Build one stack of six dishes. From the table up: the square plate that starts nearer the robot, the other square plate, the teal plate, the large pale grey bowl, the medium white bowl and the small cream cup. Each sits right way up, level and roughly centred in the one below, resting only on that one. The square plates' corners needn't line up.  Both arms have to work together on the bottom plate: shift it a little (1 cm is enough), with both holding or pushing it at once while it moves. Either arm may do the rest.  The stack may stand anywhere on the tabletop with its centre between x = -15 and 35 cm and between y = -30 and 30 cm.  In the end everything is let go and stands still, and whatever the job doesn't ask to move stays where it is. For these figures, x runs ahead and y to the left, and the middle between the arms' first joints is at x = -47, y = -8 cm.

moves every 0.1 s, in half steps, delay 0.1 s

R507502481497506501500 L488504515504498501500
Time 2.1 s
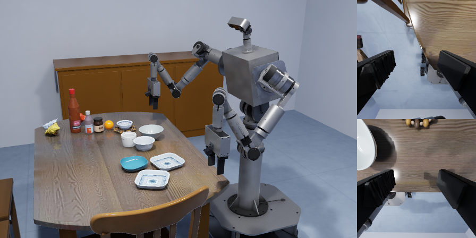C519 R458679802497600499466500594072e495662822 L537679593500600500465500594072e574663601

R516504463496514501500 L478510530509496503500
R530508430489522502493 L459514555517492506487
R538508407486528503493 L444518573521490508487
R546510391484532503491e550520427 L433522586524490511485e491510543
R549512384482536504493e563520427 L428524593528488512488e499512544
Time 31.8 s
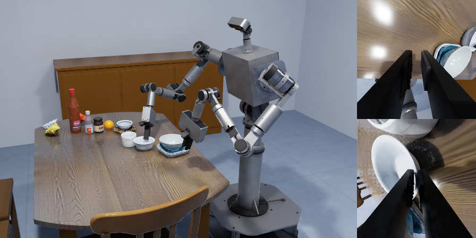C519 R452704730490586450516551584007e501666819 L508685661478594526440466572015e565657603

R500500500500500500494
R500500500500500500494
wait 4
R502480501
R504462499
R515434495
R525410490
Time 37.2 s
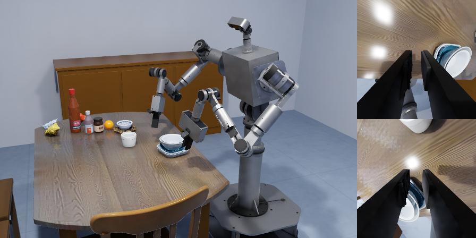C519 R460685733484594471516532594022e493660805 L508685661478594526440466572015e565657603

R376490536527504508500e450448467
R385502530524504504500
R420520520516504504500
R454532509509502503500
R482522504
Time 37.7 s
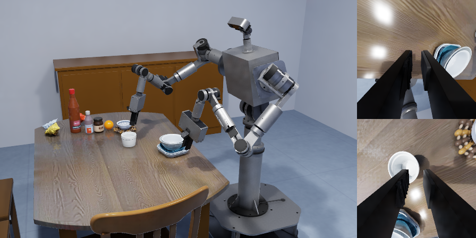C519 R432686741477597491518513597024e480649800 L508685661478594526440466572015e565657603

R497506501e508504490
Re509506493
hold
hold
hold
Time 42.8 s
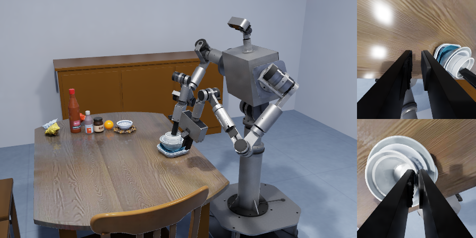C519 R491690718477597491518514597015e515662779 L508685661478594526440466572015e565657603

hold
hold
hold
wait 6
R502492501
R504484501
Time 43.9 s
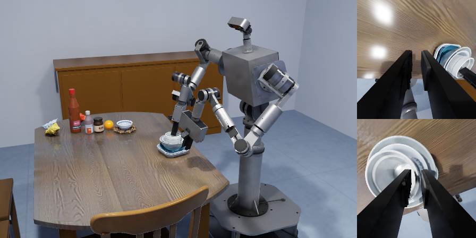C519 R491690718477597491518513597016e514661779 L508685661478594526440466572015e565657603

R508470503
R509458503
R493454531493494495500
R476456559488490491500
R449476592483488488500
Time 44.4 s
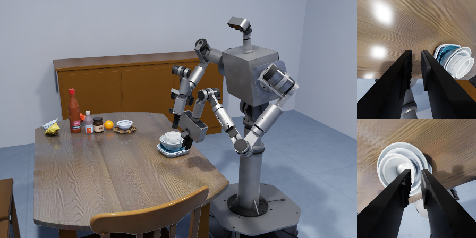C519 R491680725480597486514517598016e510661782 L508685661478594526440466572015e565657603

R436494611478482484500
R434504617480484484500
R436504611482484485500
R452502585488488487500
R466502560491494490500
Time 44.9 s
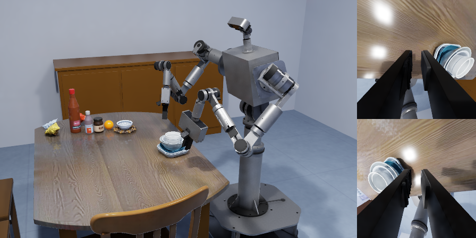C519 R476679750496595469502531595016e503665804 L508685661478594526440466572015e565657603

R484502526495496496500
R496502511
hold
hold
hold
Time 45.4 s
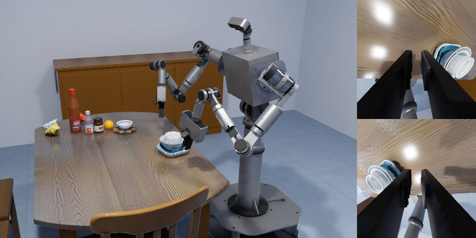C519 R473679755499594466500534594016e501666810 L508685661478594526440466572015e565657603

hold
hold
hold
hold
hold
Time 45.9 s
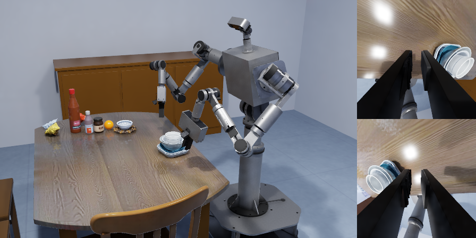C519 R473679755499594466500534594016e501666810 L508685661478594526440466572015e565657603

hold
hold
hold
hold
hold
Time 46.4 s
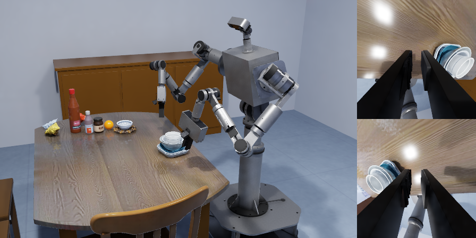C519 R473679755499594466500534594016e501666810 L508685661478594526440466572015e565657603

done
